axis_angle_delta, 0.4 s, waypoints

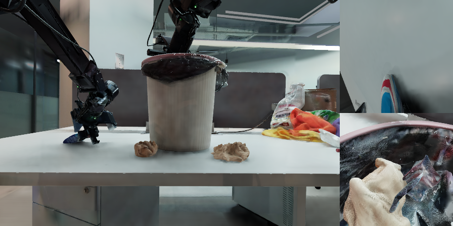R 551 12 229, 69 35 -63, 45 -89 0, 56. L 568 315 27, 49 58 -65, -38 -53 -76, 35. Camera -47 -18 112, 100 3 -1, 3 -100 2

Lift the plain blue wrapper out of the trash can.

right position: -2.3 -2.0 5.1; rotation: -0.78 -0.38 -0.49 7.1; gripper: 5.6
left position: -4.0 -4.7 6.7; rotation: -0.92 -0.27 -0.28 9.6
